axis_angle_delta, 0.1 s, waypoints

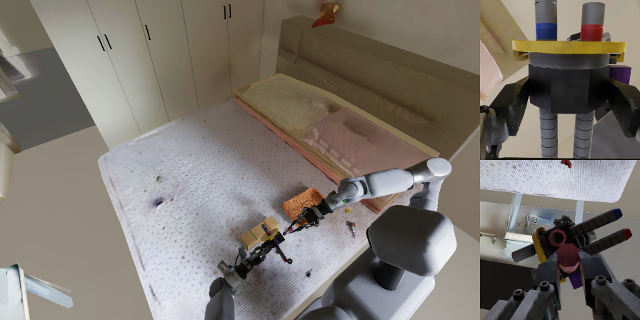R 342 30 498, 22 78 -58, -96 6 -28, 21. L 359 121 463, 2 -92 39, -53 32 79, 64. Camera 41 520 1495, 56 -40 -73, -58 -81 0

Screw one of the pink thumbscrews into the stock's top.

right position: 0.0 0.4 -0.2; rotation: -0.68 -0.23 0.70 0.5; gripper: 0.1
left position: 0.1 0.1 -0.1; rotation: 0.97 -0.09 0.22 0.8; gripper: 4.5
